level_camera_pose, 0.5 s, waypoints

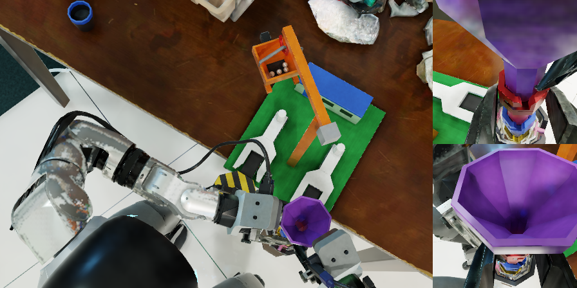R 132 855 73, -46 40 80, 87 2 49, 29. L 126 885 78, 95 25 -20, -21 1 -98, 40. Camera 987, 0 97 24, 100 0 0
R533714268454540580587502549029 L531721269595525480479501402040

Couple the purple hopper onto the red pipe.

R535712266455539580588503548038 L531721269595525481480501402000
